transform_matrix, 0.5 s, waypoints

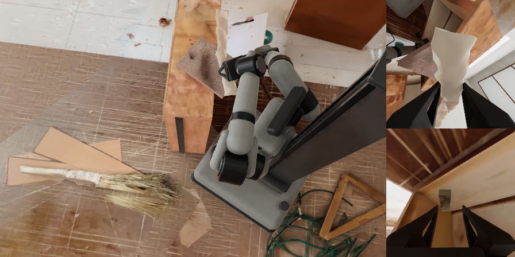R 444 -266 74, 40 1 -92, 7 100 4, 51. L 245 -62 718, 57 4 -82, 41 85 32, 40. Camera 42 448 1743, 17 -25 -95, -83 -55 0
right matrix: -0.914 0.072 0.400 0.444 0.081 0.997 0.007 -0.266 -0.398 0.038 -0.916 0.074; gripper: 0.051
left matrix: -0.716 0.408 0.566 0.245 0.518 0.855 0.038 -0.062 -0.468 0.321 -0.823 0.718; gripper: 0.040

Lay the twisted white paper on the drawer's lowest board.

right matrix: -0.941 0.286 0.182 0.383 0.315 0.936 0.159 -0.265 -0.125 0.207 -0.970 0.180; gripper: 0.052
left matrix: -0.716 0.408 0.566 0.245 0.517 0.855 0.038 -0.062 -0.469 0.320 -0.823 0.718; gripper: 0.000
